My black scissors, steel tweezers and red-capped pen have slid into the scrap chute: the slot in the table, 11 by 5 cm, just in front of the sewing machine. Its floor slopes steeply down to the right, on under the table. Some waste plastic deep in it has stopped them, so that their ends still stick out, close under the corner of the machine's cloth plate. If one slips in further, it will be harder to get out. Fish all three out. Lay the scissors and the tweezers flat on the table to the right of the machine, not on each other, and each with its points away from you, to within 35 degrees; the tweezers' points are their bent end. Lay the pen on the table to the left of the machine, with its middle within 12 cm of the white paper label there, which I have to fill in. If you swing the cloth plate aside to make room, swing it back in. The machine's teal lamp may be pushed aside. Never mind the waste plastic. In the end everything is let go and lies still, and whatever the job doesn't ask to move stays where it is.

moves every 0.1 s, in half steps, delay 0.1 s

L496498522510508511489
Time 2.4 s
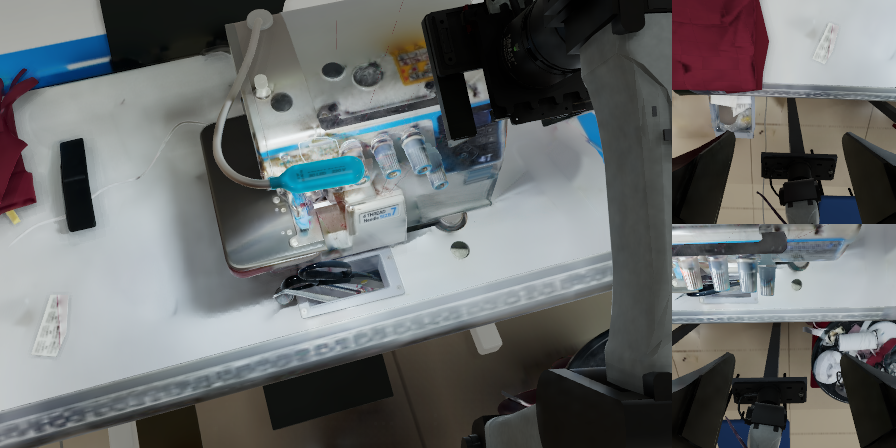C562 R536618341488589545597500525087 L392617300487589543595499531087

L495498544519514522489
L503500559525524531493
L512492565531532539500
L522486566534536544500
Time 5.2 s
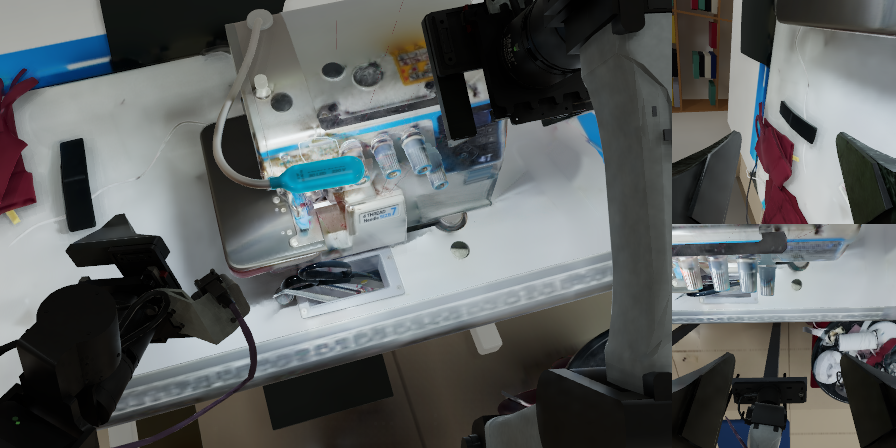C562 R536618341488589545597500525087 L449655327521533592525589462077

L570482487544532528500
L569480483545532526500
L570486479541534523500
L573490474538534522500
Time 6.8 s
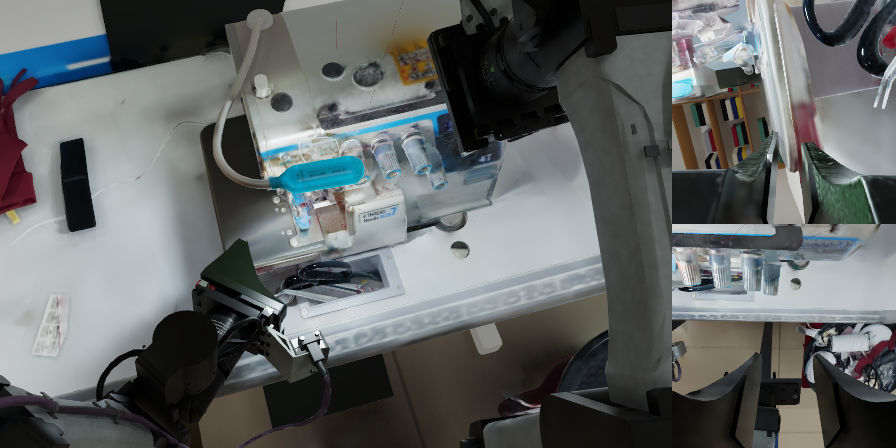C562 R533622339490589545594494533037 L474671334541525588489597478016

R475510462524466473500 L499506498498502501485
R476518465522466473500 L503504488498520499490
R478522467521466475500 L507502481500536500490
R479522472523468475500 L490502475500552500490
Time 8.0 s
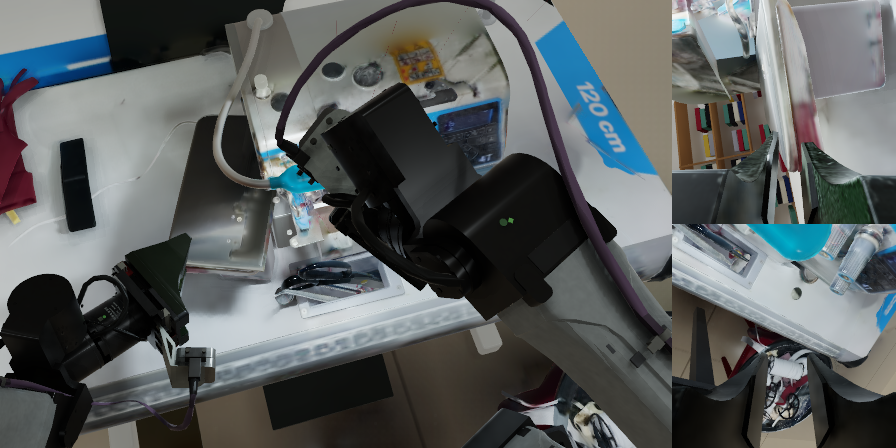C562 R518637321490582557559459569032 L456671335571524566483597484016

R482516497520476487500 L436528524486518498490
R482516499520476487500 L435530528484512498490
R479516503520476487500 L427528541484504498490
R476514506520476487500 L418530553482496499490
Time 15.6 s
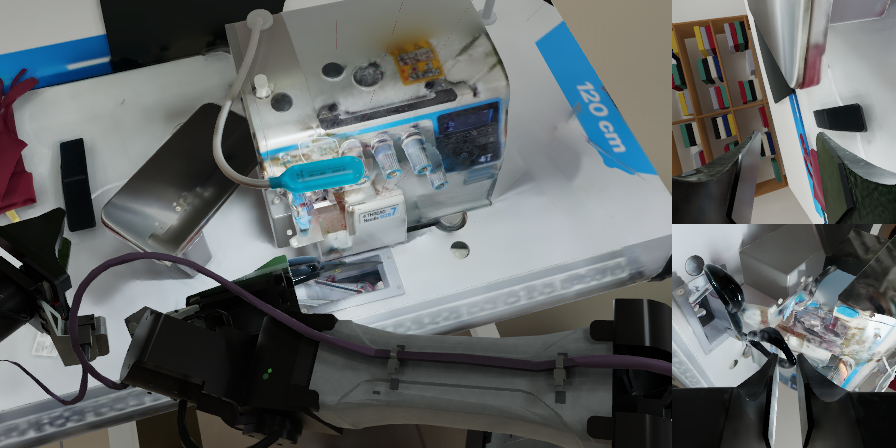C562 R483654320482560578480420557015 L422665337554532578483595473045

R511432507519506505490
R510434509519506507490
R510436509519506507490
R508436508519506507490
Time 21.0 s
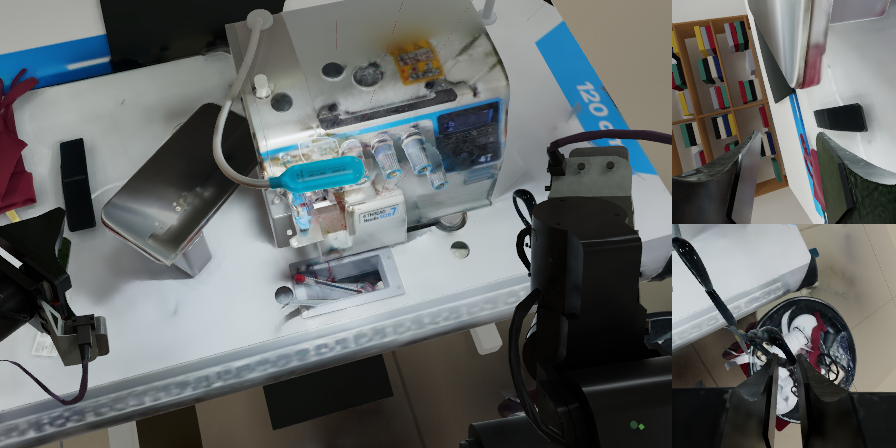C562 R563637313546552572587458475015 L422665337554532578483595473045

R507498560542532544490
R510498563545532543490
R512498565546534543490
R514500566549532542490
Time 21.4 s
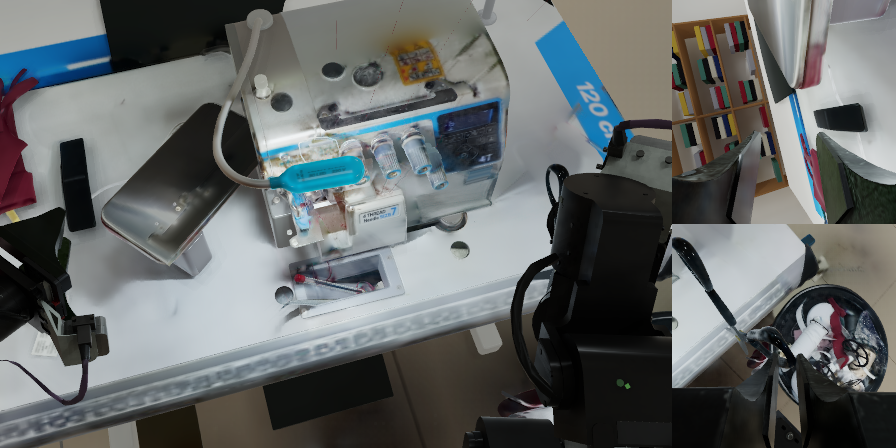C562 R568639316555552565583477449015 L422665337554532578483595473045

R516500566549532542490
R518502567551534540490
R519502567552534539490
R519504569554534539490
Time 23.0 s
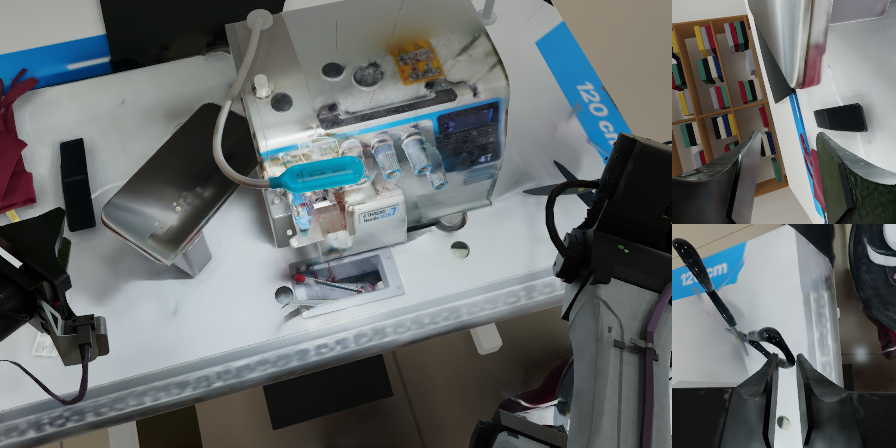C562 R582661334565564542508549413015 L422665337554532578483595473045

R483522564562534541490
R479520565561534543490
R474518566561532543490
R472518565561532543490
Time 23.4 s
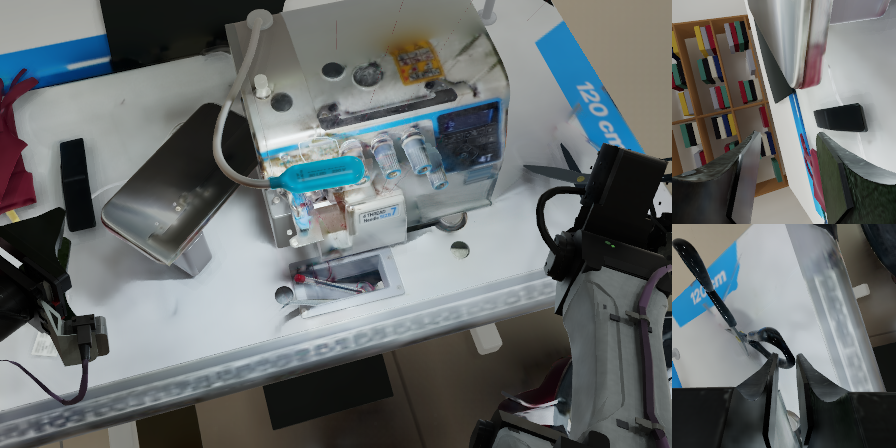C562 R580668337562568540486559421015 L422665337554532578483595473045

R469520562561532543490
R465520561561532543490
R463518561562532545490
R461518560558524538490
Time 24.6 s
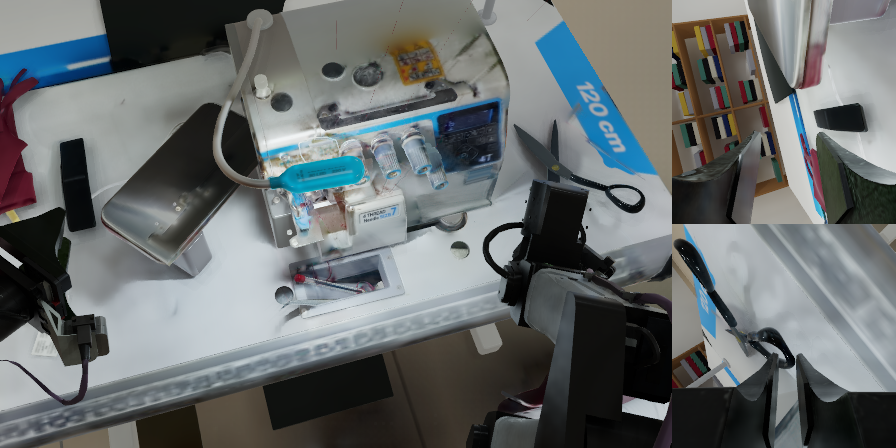C562 R571687346553570547449571451014 L422665337554532578483595473045

R484504514514496508490
R485508509512496509490
R484512506510496509490
R483516502508496508490
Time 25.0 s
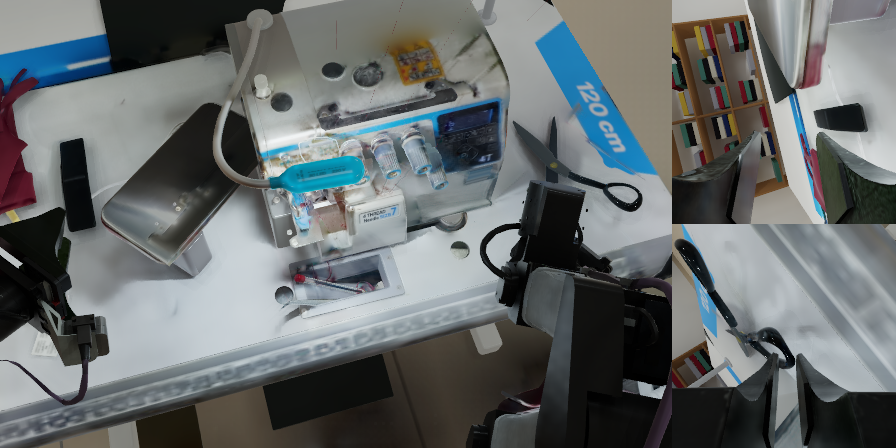C562 R571688347553570548449572453014 L422665337554532578483595473045

R484520498506496508490
R485518496504494507490
R485516496504494507490
R483514495502494507490
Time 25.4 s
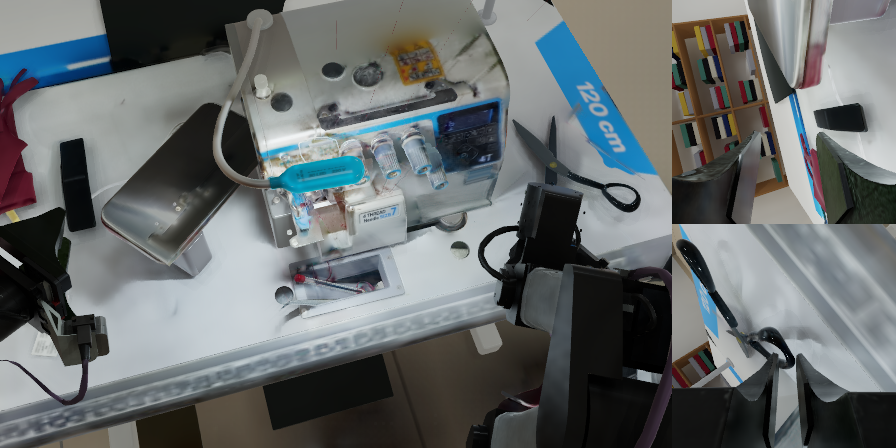C562 R571689348553569549448572454014 L422665337554532578483595473045

R483512493502494507490
R483512493502494507490
R483512493502494507490
R485512496502494507490
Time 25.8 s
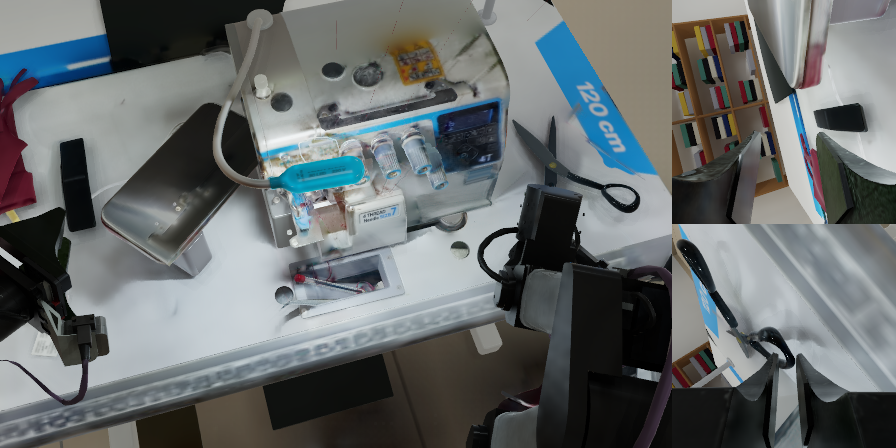C562 R571690348553569549448572455014 L422665337554532578483595473045

R486508498500494506490
R490506499498494506490
R492504500
R496504499
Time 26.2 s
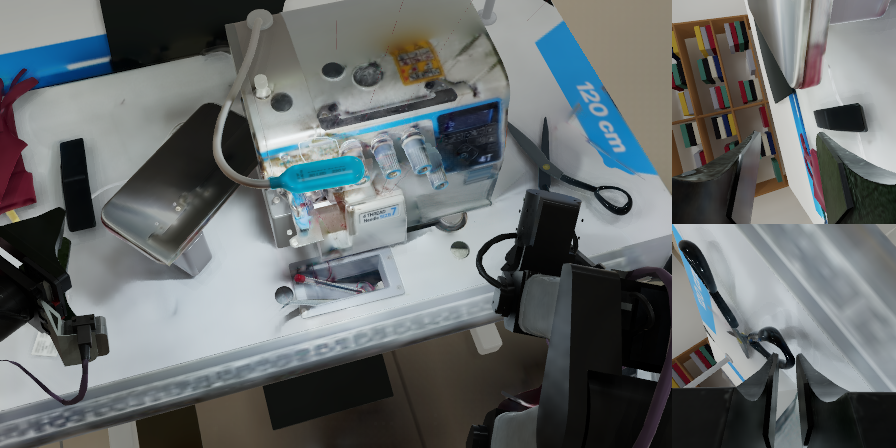C562 R569690348550570551447572455014 L422665337554532578483595473045

hold
R501502496
R503502497
R503502497
R503502497
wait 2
R499502498498500499514
R499502498498500499509
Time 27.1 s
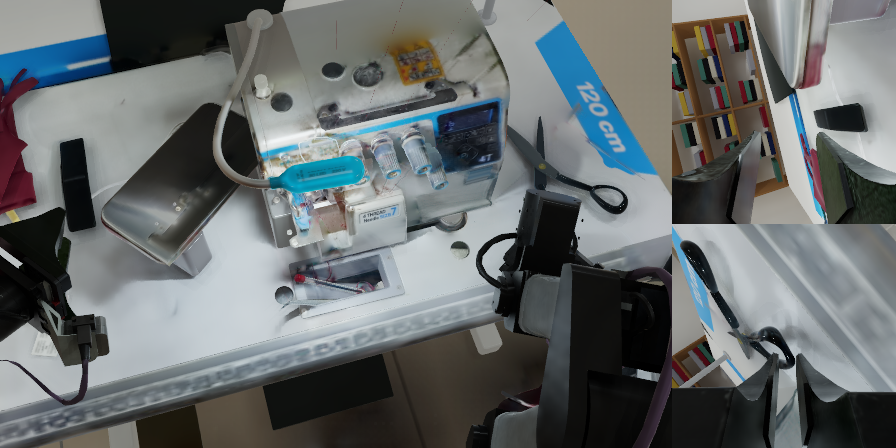C562 R569691348549570551447571454015 L422665337554532578483595473045

R501502498498500499508
hold
hold
hold
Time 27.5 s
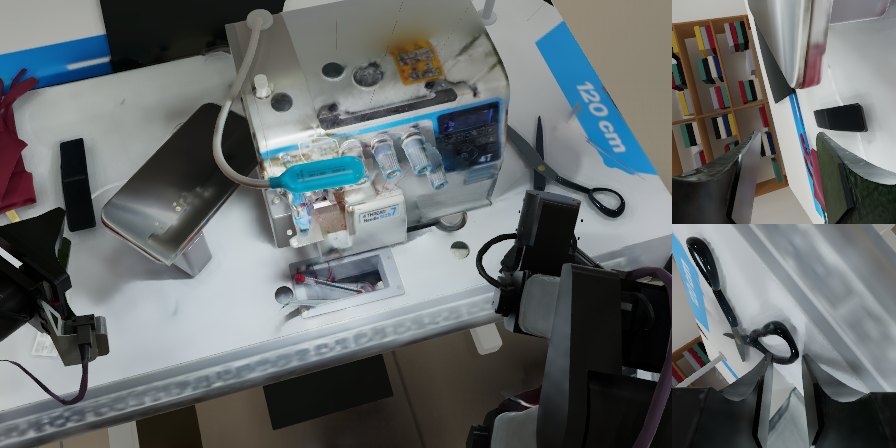C562 R569691347549571551448571452023 L422665337554532578483595473045

R501490504504502499500
R502484507506502500500
R489488480496498501500
R475494454484492504500
R471498447482490504500
R464484464490478497500
R458472479496466491500
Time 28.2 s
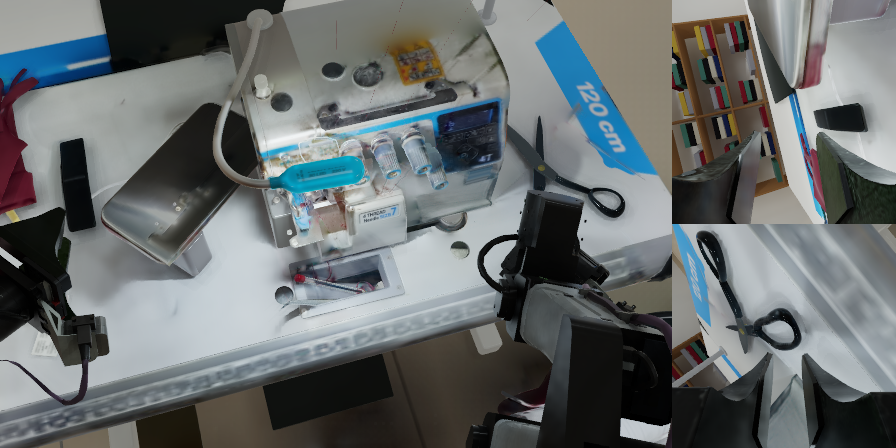C562 R567687344548571551449570450023 L422665337554532578483595473045

R463460492503456482500
R468456502506450477500
R471468501503446474500
R472472503501444473500
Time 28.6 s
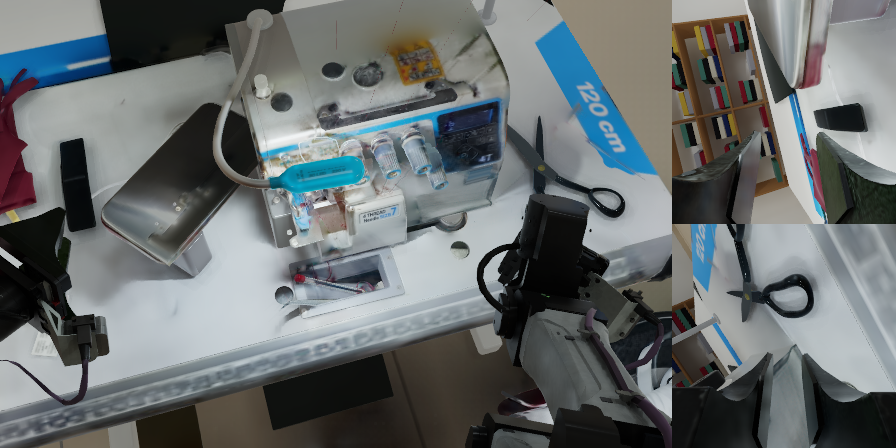C562 R562680343543566561465575444023 L422665337554532578483595473045

R474468504506444470500
R471464507508444471500
R469464506510442470500
R469462508513442468500
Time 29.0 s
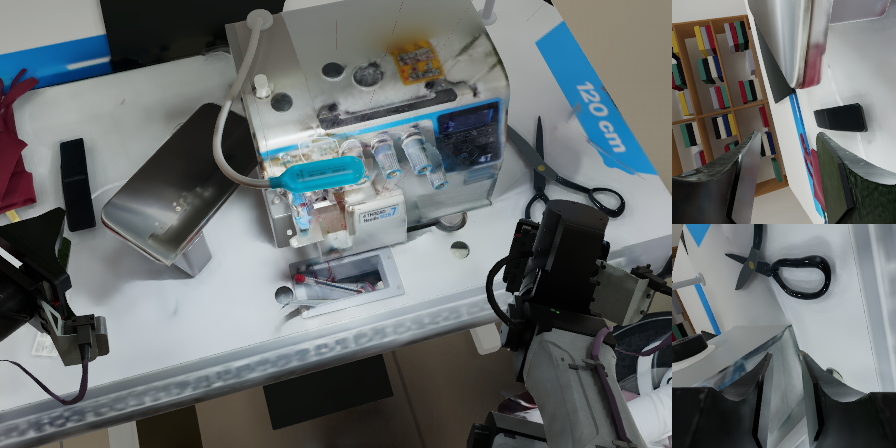C562 R560677343535562571490577437023 L422665337554532578483595473045

R467462506514444469500
R465460505517442467500
R465460505519442468500
R465462505519442466500
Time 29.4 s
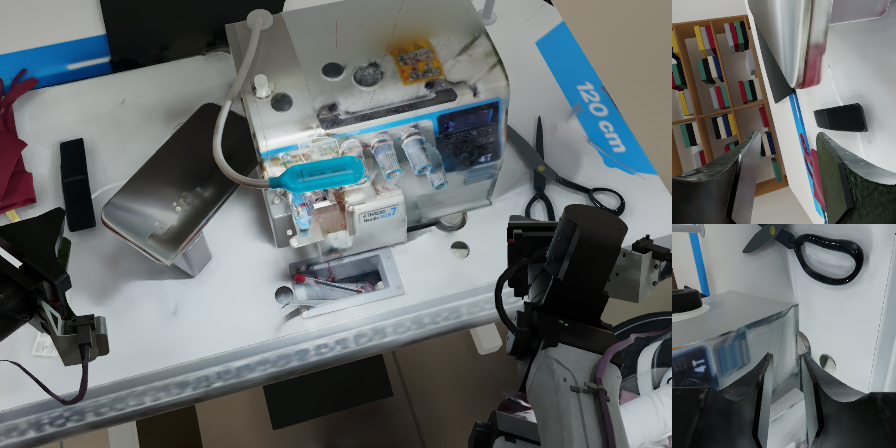C562 R556673343524556579516578440023 L422665337554532578483595473045

R464464503521442466500
R462462502522442464500
R463462500524444465500
R463462500526444463500
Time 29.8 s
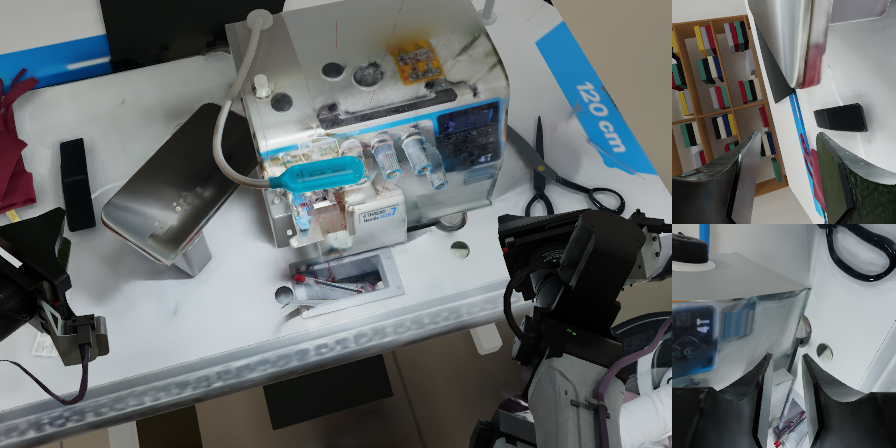C562 R552670342510550586541577450023 L422665337554532578483595473045

R463466499526444463500
R464468497526444463500
R462470496526444463500
R460468494529444462500
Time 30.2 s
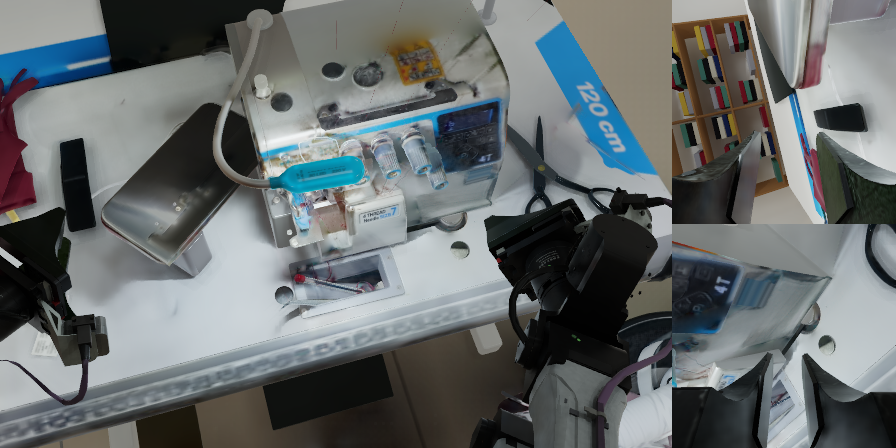C562 R548668341495544590562572468023 L422665337554532578483595473045

R458476493528444464500
R459482491528442466500
R455488490527442468500
R451488489527442468500
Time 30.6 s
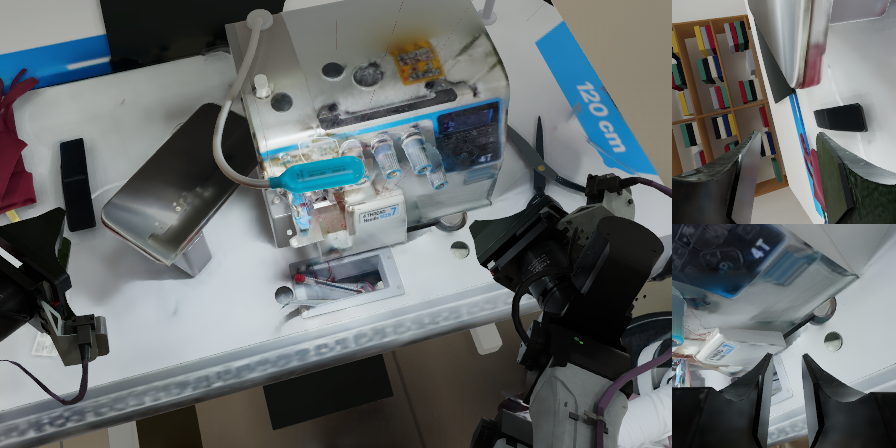C562 R543666339479539590577563491023 L422665337554532578483595473045

R451488489530444466500
R453488490531446467500
R454492488531446469500
R452496487530446471500
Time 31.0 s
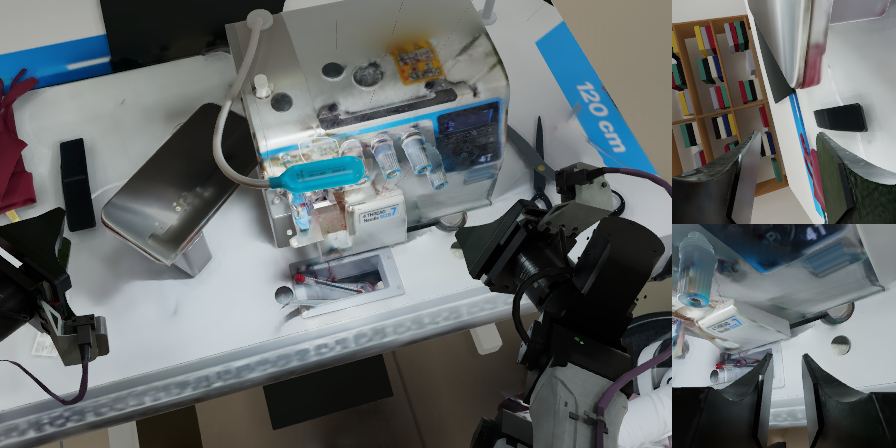C562 R538665338464534587585550515023 L422665337554532578483595473045

R452498487530446471500
R450500487530446471500
R450500487532446471500
R450502485534448472500
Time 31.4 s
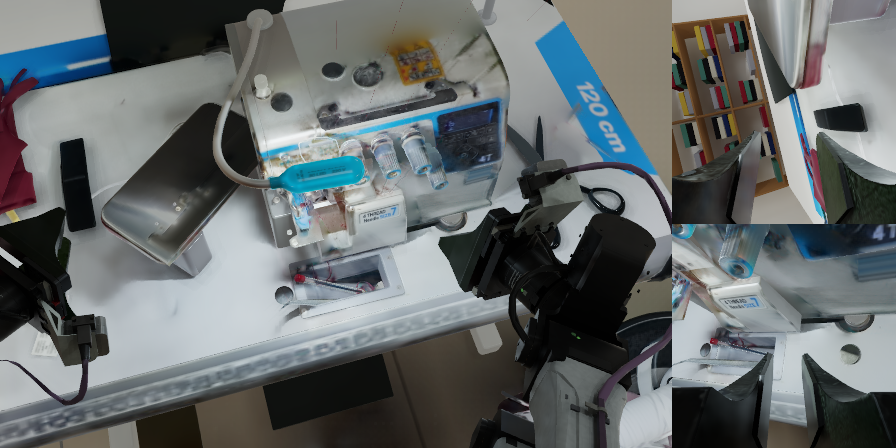C562 R532666336448532579584533542023 L422665337554532578483595473045

R450504485534448474500
R450506485534448474500
R450508485533448476500
R450508485535448476500
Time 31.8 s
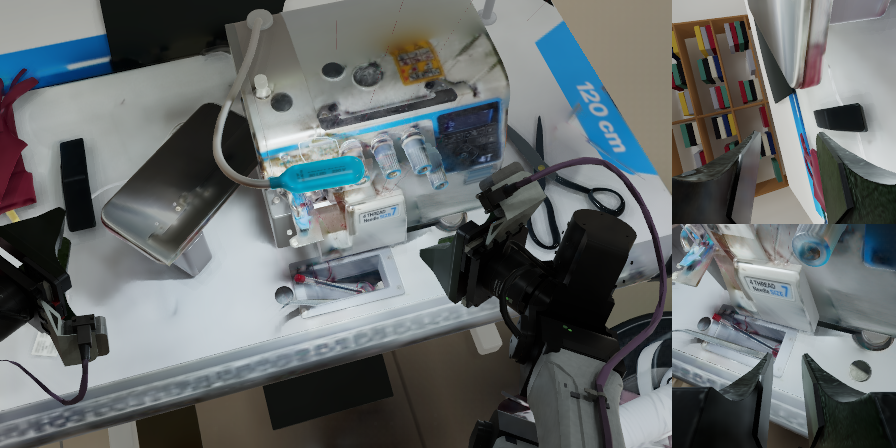C562 R526668334437532571577520560023 L422665337554532578483595473045

R448510484535450476500
R449510482537450477500
R449502489539450477500
R453498496541452478500
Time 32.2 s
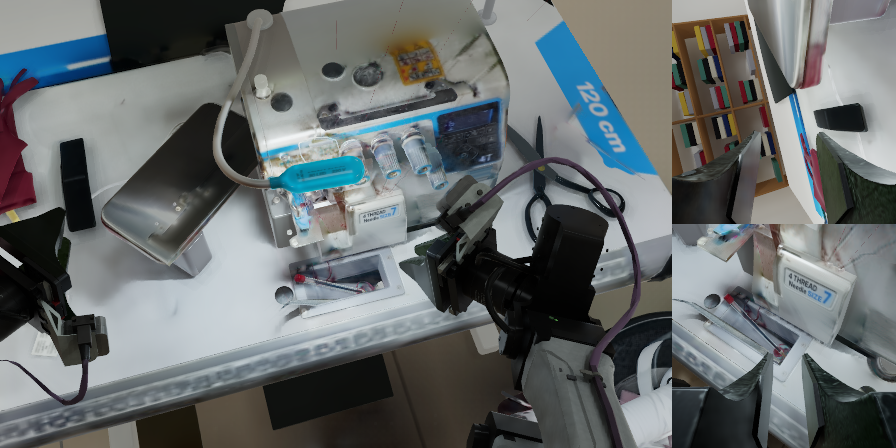C562 R520671332426533559563502578023 L422665337554532578483595473045

R450500495541450480500
R450502495542450480500
R447500496544450483500
R447498496546450483500
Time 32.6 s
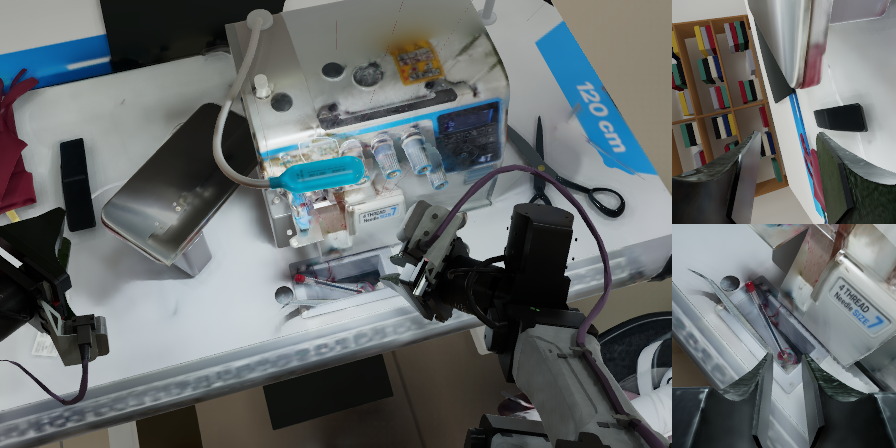C562 R512676329417536543540484590023 L422665337554532578483595473045

R447498498545450485500
R447500498545450485500
R447504496532456490500
R450508493520464493500
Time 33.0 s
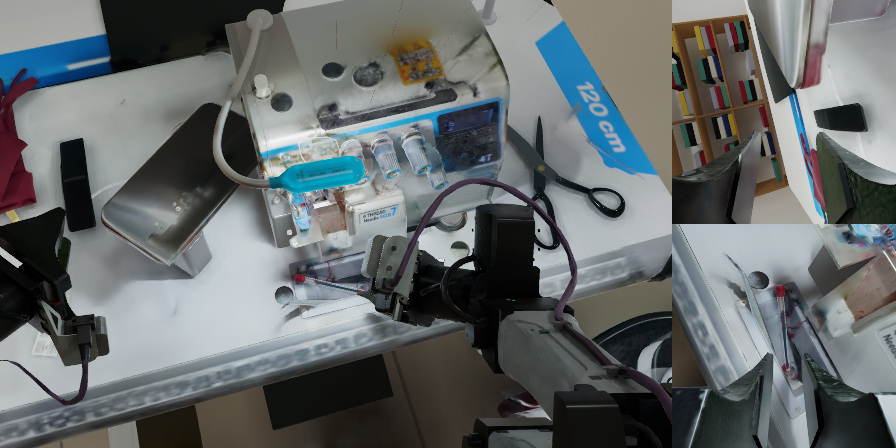C562 R505680326413539530519471594023 L422665337554532578483595473045

R465500499515476498500
R467500506517482498500
R468498512521486499500
R464500511523486500500
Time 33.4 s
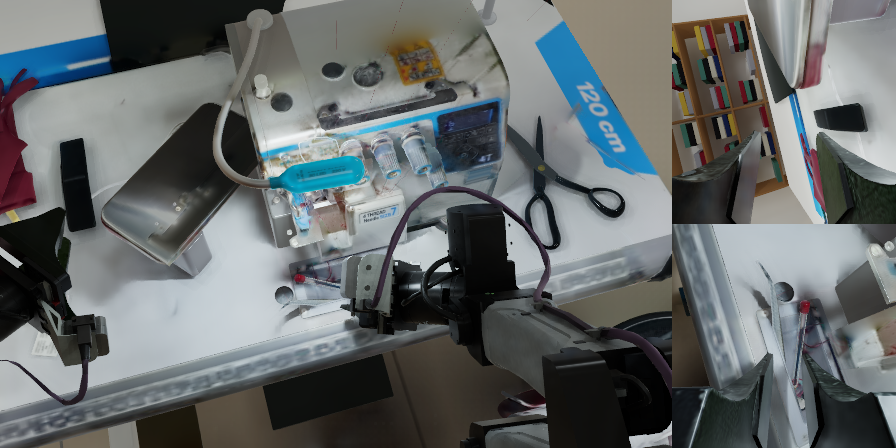C562 R500683324411541519505467594023 L422665337554532578483595473045

R471502509516492500500
R476502504510496503500
R482508497501498502500
R483510493
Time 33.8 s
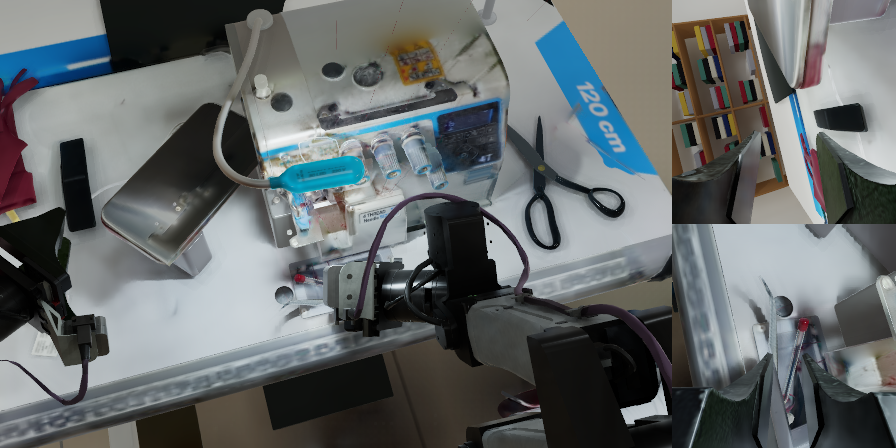C562 R496684325410541517500460592023 L422665337554532578483595473045

R484510492495498503500
R482510489493498504500
R486506490495500505500
R491502494
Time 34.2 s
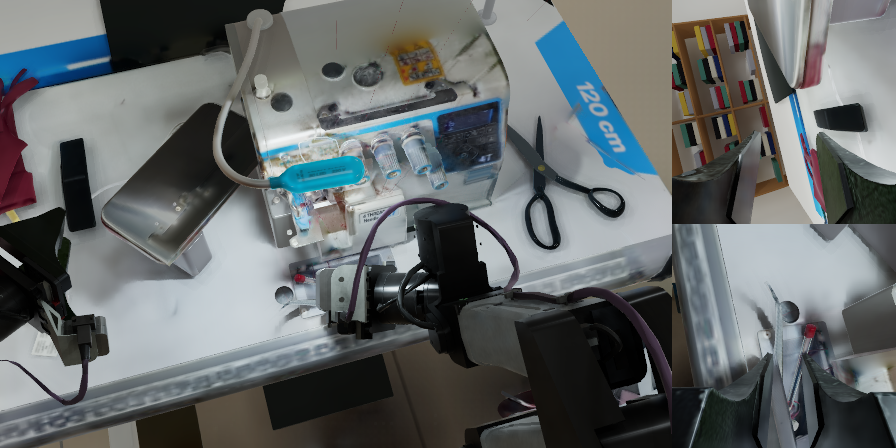C562 R494686324410541516499462593023 L422665337554532578483595473045

R495500495
R495500495
R495500495
R496502493
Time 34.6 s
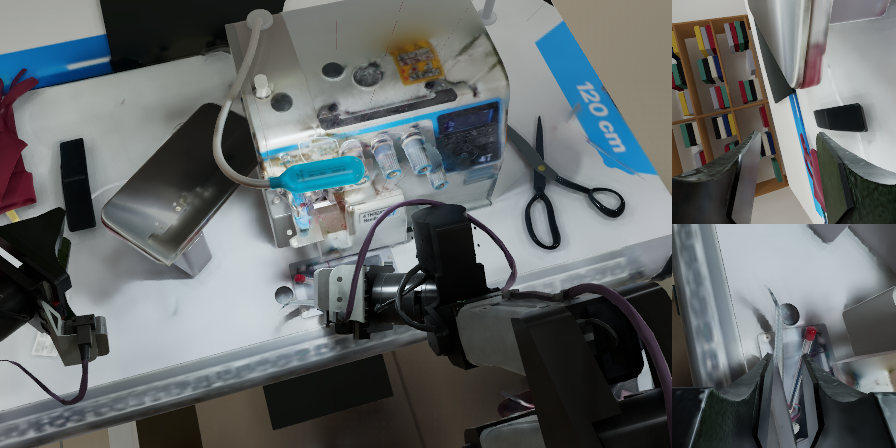C562 R493686324410541516499462593023 L422665337554532578483595473045

R495502495
R497500495
hold
hold
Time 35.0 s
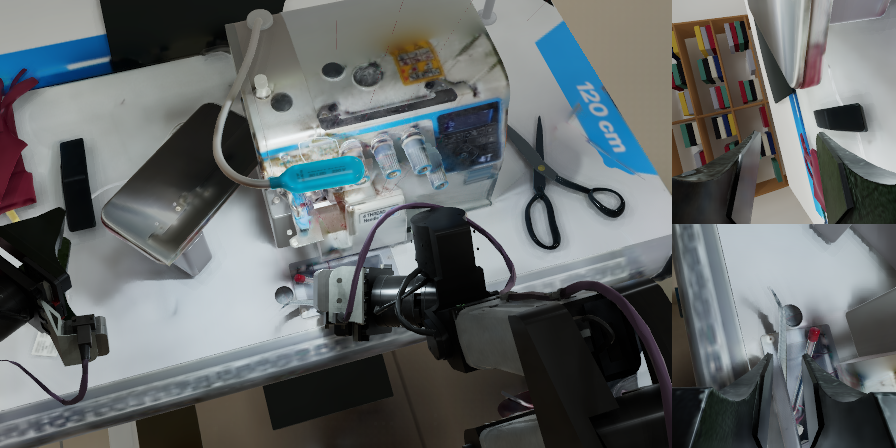C562 R493686323410540516500463593023 L422665337554532578483595473045

hold
R488492513502504501500
R478486527505512503500
R469490525506512502500
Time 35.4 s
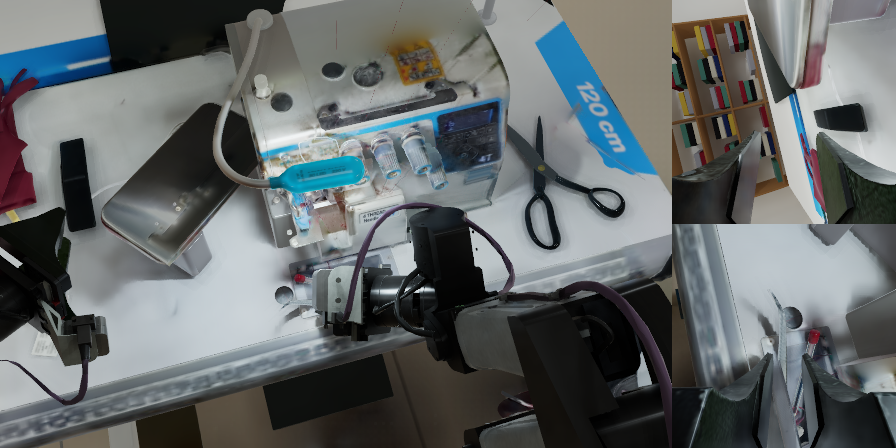C562 R492686323410540516500463593023 L422665337554532578483595473045

R468496520506510502500
R469496525506508502500
R469492531508506502500
R474500522504502501500
